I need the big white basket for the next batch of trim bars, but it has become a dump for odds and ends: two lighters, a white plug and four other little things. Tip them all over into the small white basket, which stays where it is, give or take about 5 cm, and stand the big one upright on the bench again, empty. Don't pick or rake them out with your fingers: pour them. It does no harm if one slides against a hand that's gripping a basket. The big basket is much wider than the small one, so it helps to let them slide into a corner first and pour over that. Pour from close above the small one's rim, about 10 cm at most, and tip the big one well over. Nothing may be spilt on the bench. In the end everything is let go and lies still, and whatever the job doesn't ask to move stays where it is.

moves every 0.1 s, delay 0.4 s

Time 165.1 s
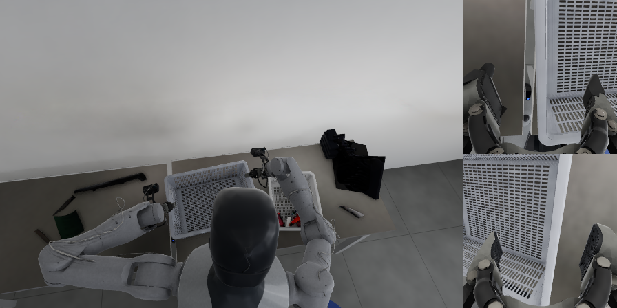C558 R535810415454585525587539529090e592768328 L427808372505589546595482525090e374718291

hold
hold
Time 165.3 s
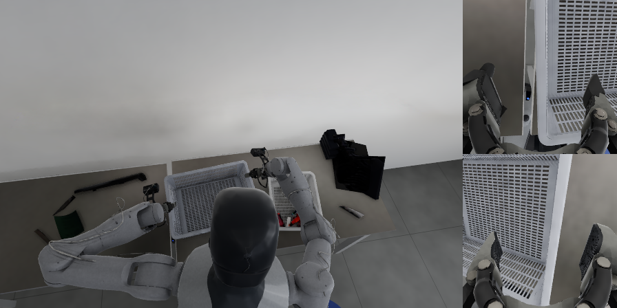C558 R535810415454585525587539529090e592768328 L427808372505589546595482525090e374718291

hold
hold
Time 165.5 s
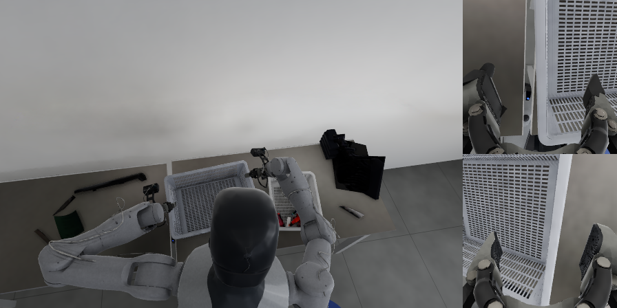C558 R535810415454585525587539529090e592768328 L427808372505589546595482525090e374718291

done
